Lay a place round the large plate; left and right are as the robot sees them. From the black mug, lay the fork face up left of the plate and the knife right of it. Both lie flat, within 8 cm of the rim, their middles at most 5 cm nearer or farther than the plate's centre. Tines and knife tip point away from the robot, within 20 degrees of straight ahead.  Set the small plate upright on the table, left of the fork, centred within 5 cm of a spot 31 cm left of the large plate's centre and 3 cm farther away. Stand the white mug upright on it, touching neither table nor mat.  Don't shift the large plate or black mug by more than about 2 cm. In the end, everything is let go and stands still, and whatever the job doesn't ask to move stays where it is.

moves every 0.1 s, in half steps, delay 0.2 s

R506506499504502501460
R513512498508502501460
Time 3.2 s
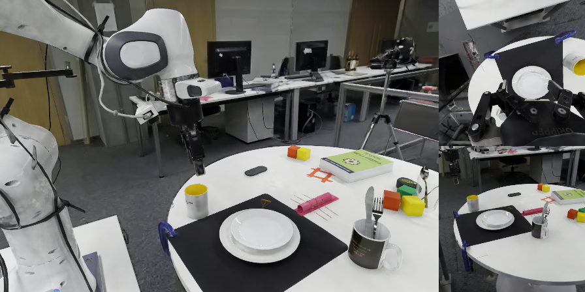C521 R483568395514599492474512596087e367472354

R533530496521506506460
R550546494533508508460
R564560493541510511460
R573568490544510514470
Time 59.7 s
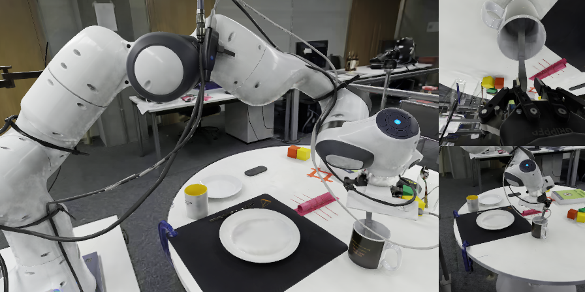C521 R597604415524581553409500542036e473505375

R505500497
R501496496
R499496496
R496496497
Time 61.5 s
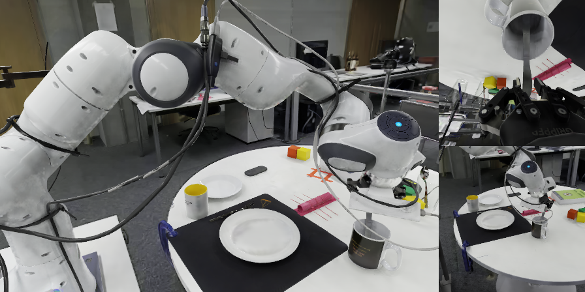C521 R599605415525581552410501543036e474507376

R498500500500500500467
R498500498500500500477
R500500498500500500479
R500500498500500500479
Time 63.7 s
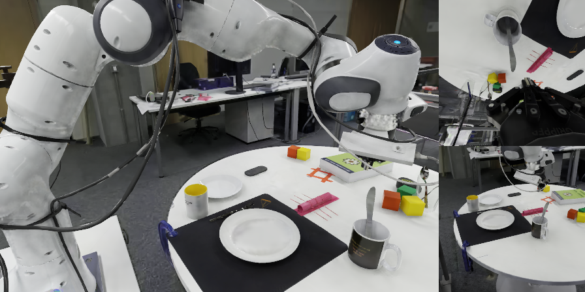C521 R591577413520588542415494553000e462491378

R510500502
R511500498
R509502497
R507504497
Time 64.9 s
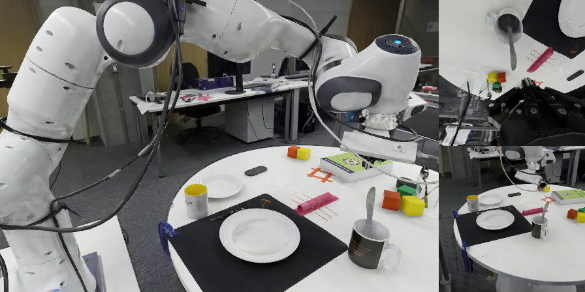C521 R593577414521588542415495552000e463492378

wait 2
R504518490503498496536
R508536479508494491536
R514560466513488486533
R517576458518486481524
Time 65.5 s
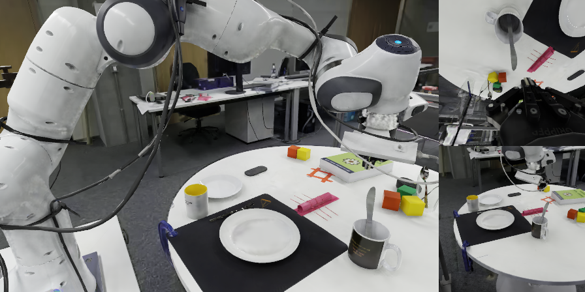C521 R593577414521588542415496552007e464492377

R518584469515486482515
R517582483513488484505
R514574511508490487500
R515562531506492491500
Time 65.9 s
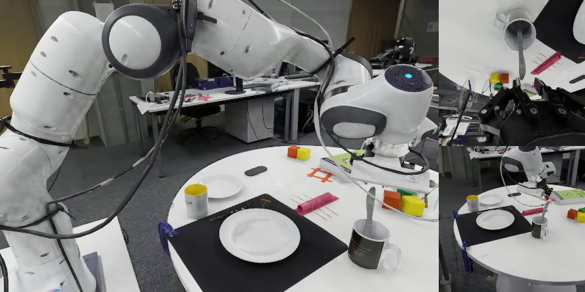C521 R596588407525584549412498548036e467496373

R513540533505494493500
R517530533503496494500
R518526527503498494500
R517520521503498494500
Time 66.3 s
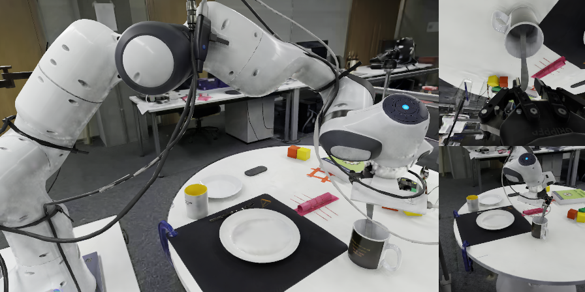C521 R597597410525582551411499545036e471501372

R515522521
R515522521
R513520520
R511516518
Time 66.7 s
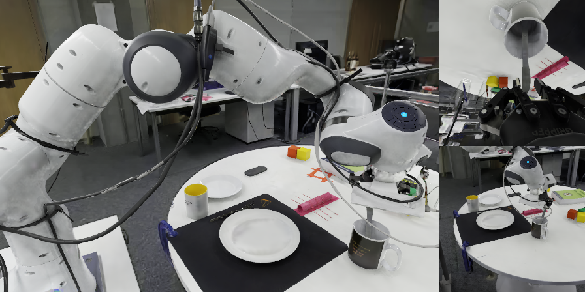C521 R599601412525582552411499545036e473504373

R511516518
R511516518
R511514518
R509514518
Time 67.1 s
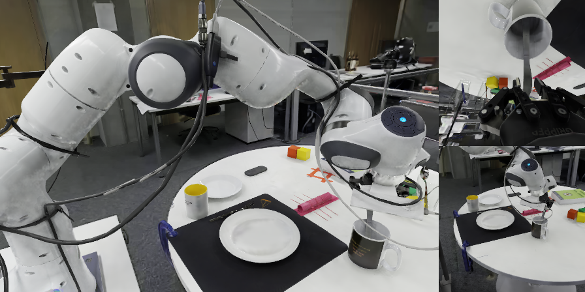C521 R600603413525582552411499545036e474506373

R507512517
R506508513
R506504511
R504502511
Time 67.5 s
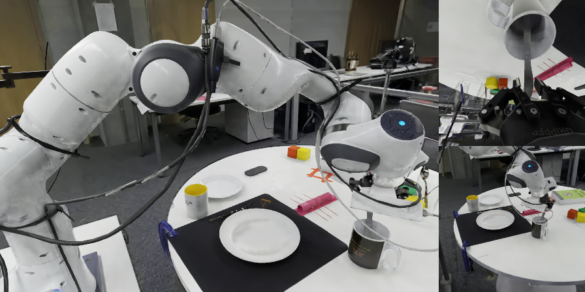C521 R600605415525582552410499545036e475508374

R505502509
R505502509
R503502509
R501502504
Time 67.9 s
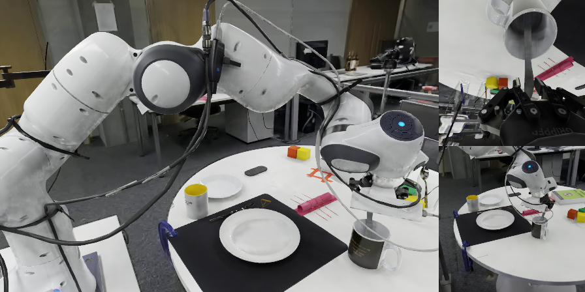C521 R601605415526581552411500545036e475508374

hold
R501502496
R501500496
hold
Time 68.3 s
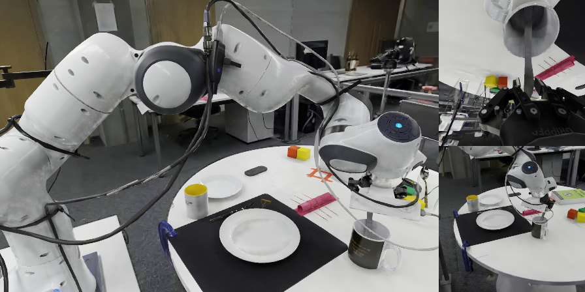C521 R601605417527581553410500544036e475508375

hold
hold
hold
R496498501500500500464
R492498501500500500464
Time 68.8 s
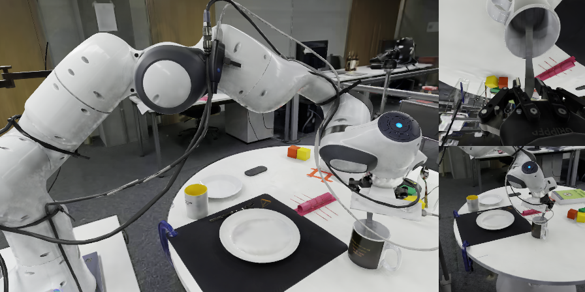C521 R601605416527581552410501544036e475508375

R492498501500500500466
R492498499500500500477
R492498499500500500479
R492498499500500500479
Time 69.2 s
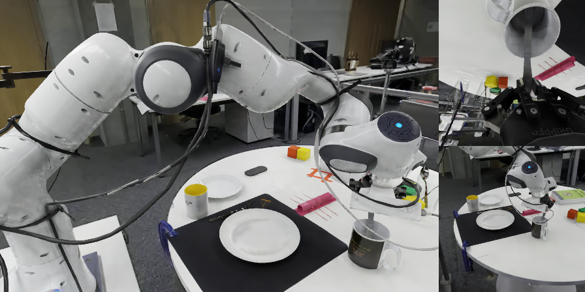C521 R601605416527581553410501544022e475508375

R492498499500500500479
R492498499
R492498499
R492498499
R492498499
R492498499
R492498499
R492498499
R494498499
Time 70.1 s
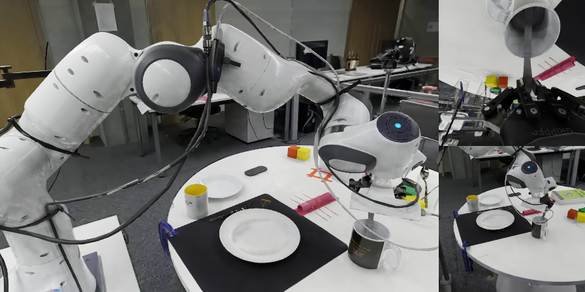C521 R601605416527581552410501544021e475508375

R496498499
hold
hold
hold
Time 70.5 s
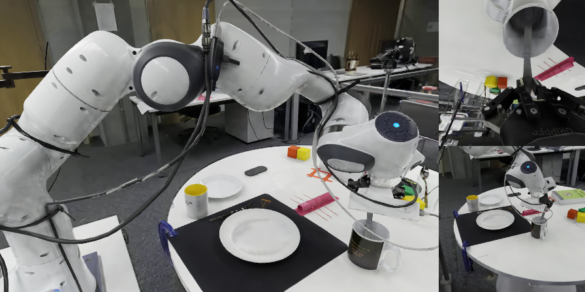C521 R600605416527581552410501544021e474507375

hold
R502488502
R504478503
R505448507
R506420511
R506396515
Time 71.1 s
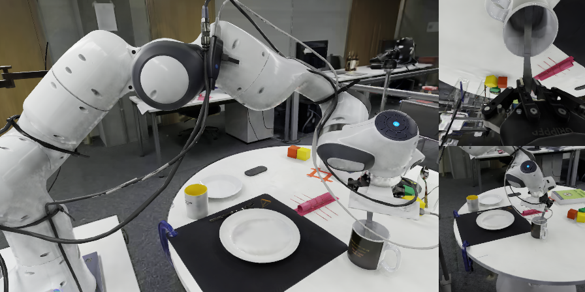C521 R601603416528581552410502544021e473506375

R503382517
R502376514497502506490
R502378514497502508490
R480416499487510514490
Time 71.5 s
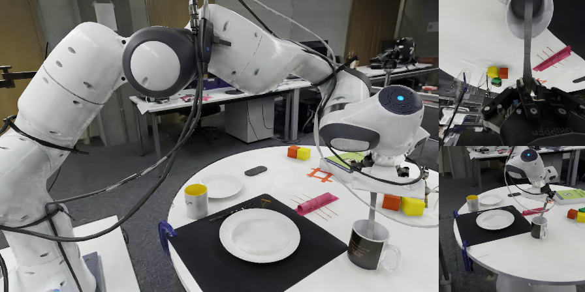C521 R601590418528580553410502544021e471501375

R458452483480518521490
R438498469473526528490
R421528462470530531490
R412542456468532531490
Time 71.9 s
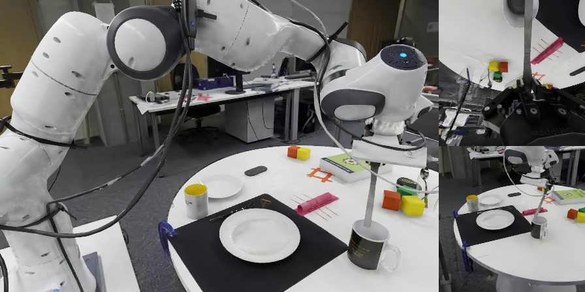C521 R599576418527583549412500548021e466495376

R409544452468532531490
R407540449469532529490
R409536450469532529490
R409534452469534529490
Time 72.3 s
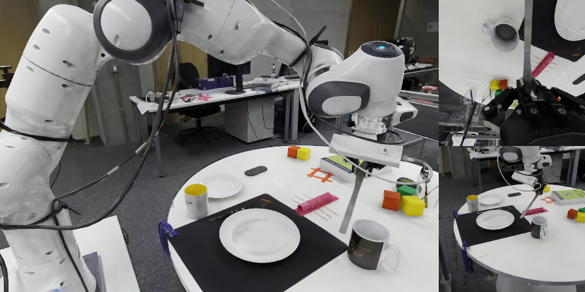C521 R588582413520592533420495560021e461490379

R409534452469534529490
R411532452467534529490
R413532452467532529490
R419536453467532527490
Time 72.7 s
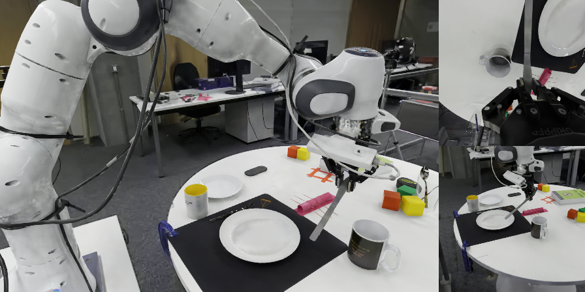C521 R575589406510598517431494572021e456486382

R424540456469530525490
R438552461472528520490
R447560465475524518490
R464572472480518513490
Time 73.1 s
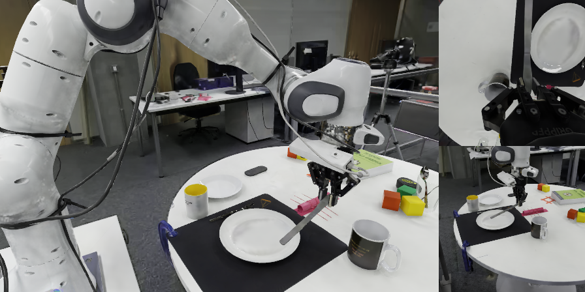C521 R562596400497600504442495581021e454485385

R480584476482514509490
R495592483485510506490
R508598487487508502490
R517602493488506498490
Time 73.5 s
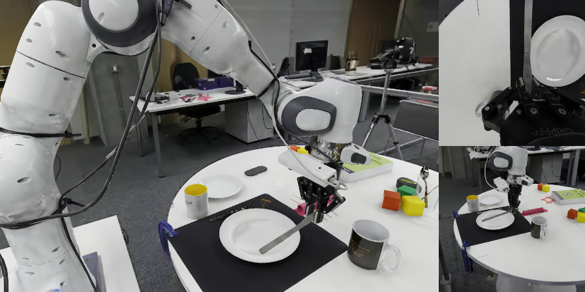C521 R553607397489599498449496586021e455486386

R523598498492504497490
R522574502494504497490
R524564504496504497490
R523554506496506497490
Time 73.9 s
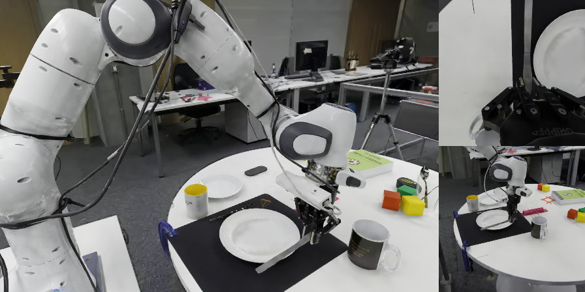C521 R552621395488599494449499586021e460492389

R525550506498506498490
R527546507498506498490
R529542507
R530536505
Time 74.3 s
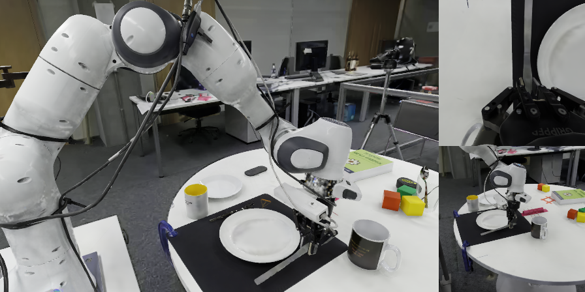C521 R551629395488599493449500586021e462495390

R531530507
R531526507
R531526507
R531524507
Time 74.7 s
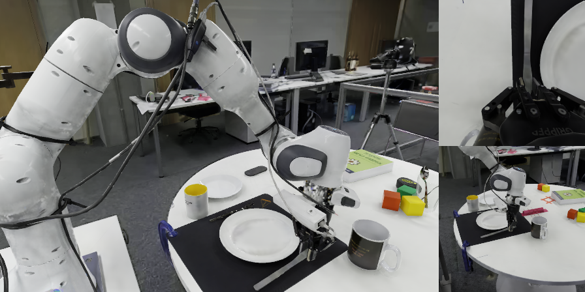C521 R551633395488599493450500586021e464498391

R531524507
R531522507
R529518507
R529514507
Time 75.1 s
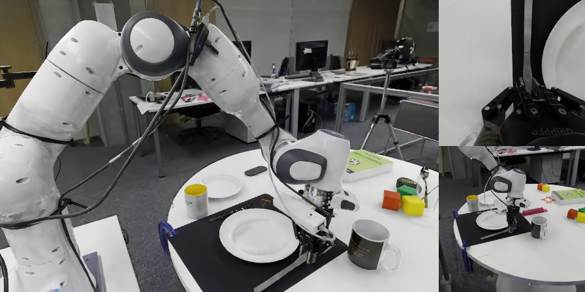C521 R551636395488599493450500586021e465499391

R529512507
R529512507
R529512507
R527510507
R521508506
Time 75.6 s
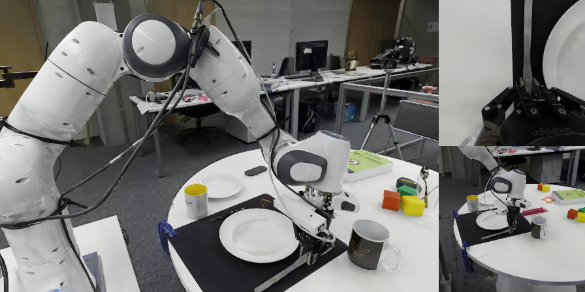C521 R552636395488599493450500587021e465500391

R515504505
R508500503
hold
R496494499
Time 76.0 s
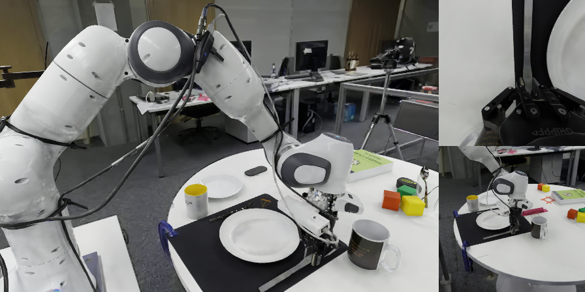C521 R555638396489599493452501587021e467502391

R494494499
R492494499
R492494499
R492494499
R492494499
R494494499
R494494499
R496494499
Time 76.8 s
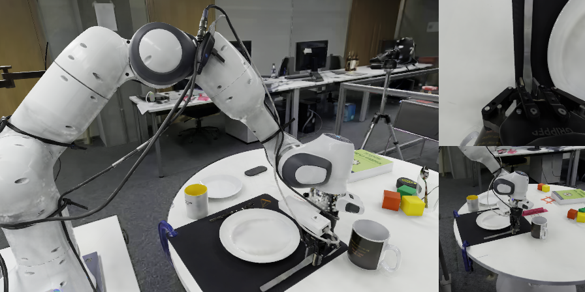C521 R556638396489599493452501588021e467503391

R496494499
R496496499
R496498499
R496500497
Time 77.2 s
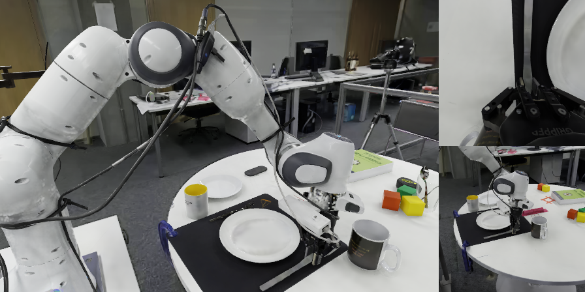C521 R555638396489599493452501588021e467503391

R496500497
hold
hold
hold
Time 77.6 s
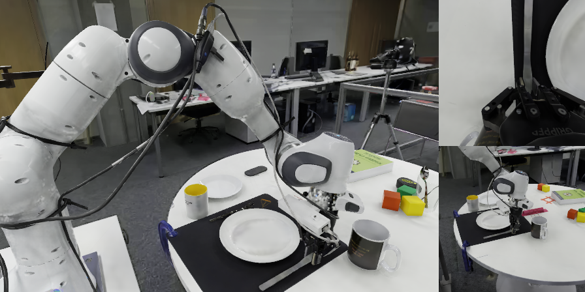C521 R555638396488599493452501588021e467502391

hold
hold
R502500500500498498514
R502500500500498498513
R502500500500498498513
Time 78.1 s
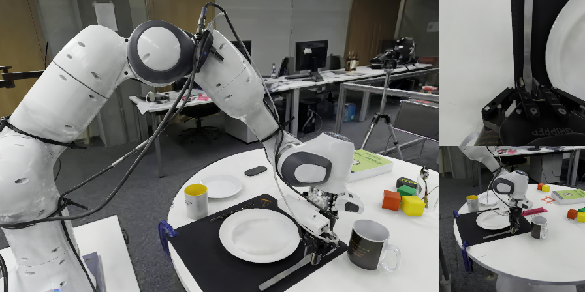C521 R555637396488599493452501588021e467502391

R502502500500498498507
R502490500
R502478500
R500434500
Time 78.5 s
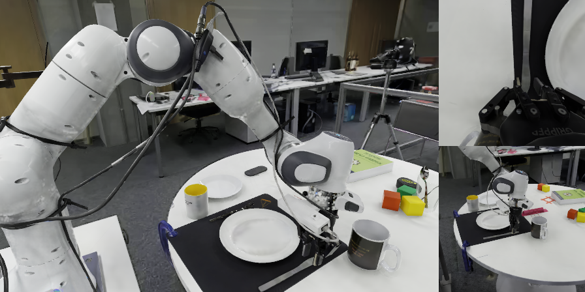C521 R555637396489599493452501588034e467501391

R500396500
R490360500500498498500
R482340501
R460356509500498500500
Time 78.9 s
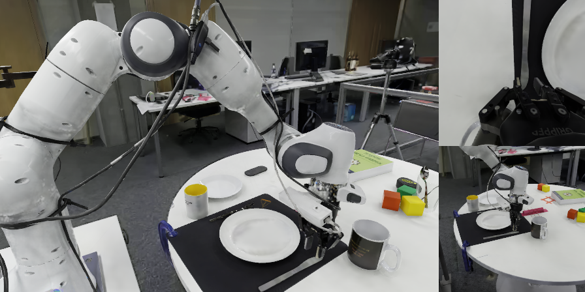C521 R556629397491599494451501587034e464497390

R442382518500500500500
R422424531
R410456537498500500500
R403480542
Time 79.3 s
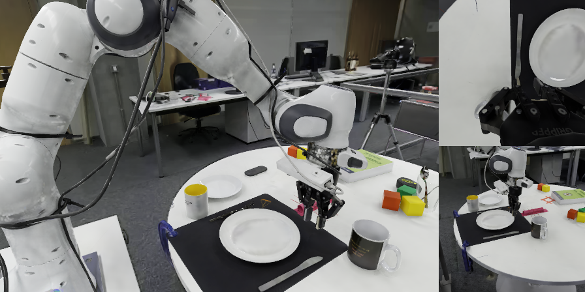C521 R554608399493600496449499586034e454486386

R405490544
R409494545497502495500
R411496546499502494500
R413494546499502494500
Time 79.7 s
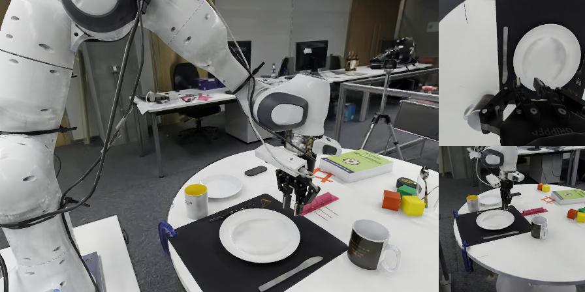C521 R540604406492600496447499585034e445478385

R413492546499504494500
R415492546499504494500
R415490548501504494500
R415492548
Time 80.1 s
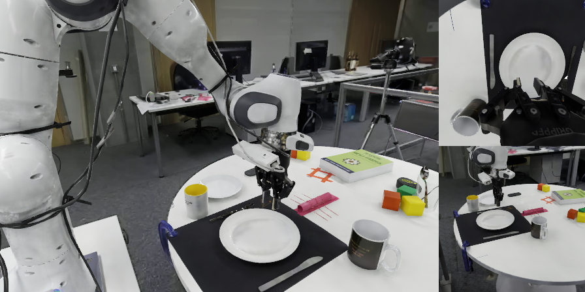C521 R528604414493600496447500585034e437474384

R417490547
R419490547501502494500
R419490547501502494500
R418492549501502494500
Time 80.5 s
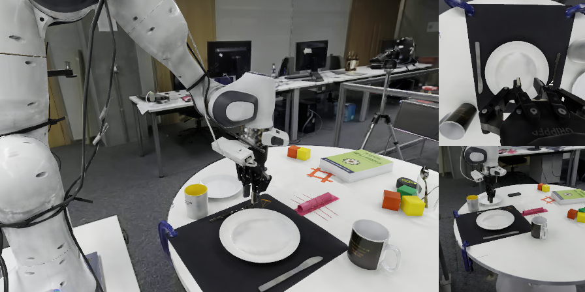C521 R515604421494600497446499584034e430470382

R418492549501504494500
R420492549501504494500
R420490549501504494500
R422490550501504494500
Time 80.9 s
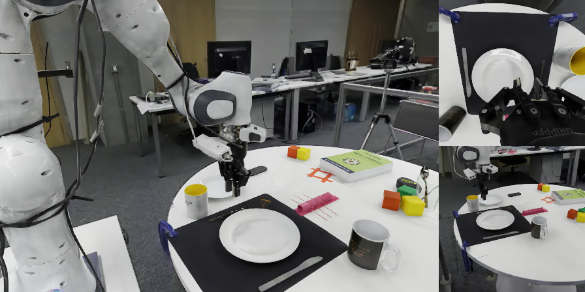C521 R502603429496600498445499584034e424468380

R422490550501502494500
R422490550501502494500
R427490548501504494500
R447492536501504496500
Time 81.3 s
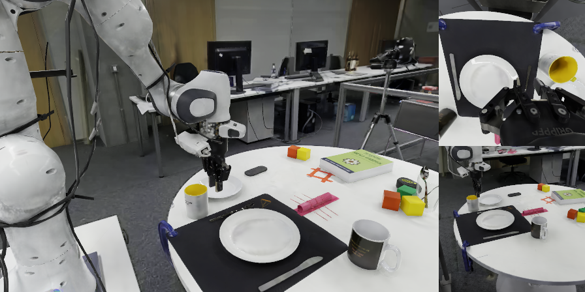C521 R489603437497600498444500583034e418466379

R458496533501504496500
R466498531501504496500
R470500531501504496500
R481508529
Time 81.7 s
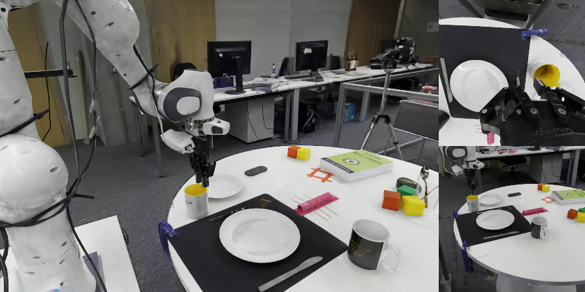C521 R479602443499600499444500583034e414465377

R491514527
R500516522500506498500
R507518519
R511520520
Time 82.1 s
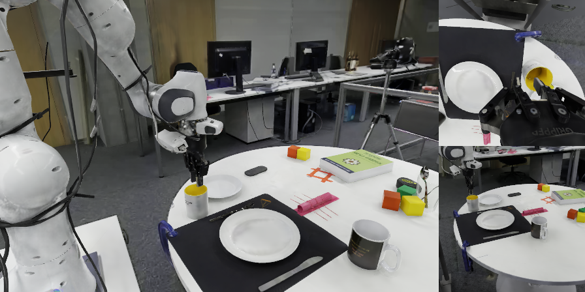C521 R475603445500600499443500582034e413465378

R513524520
R513522520
R515522521
R515518521
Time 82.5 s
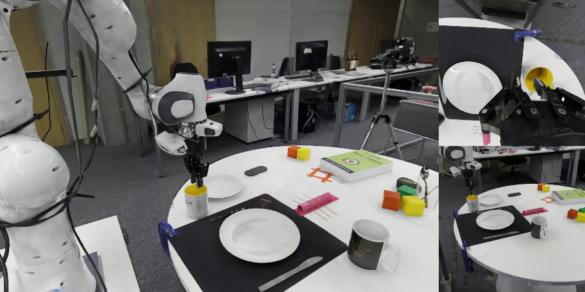C521 R475605446500600500444500583034e414465379

R515514521
R515510521
R515508521
R515506521
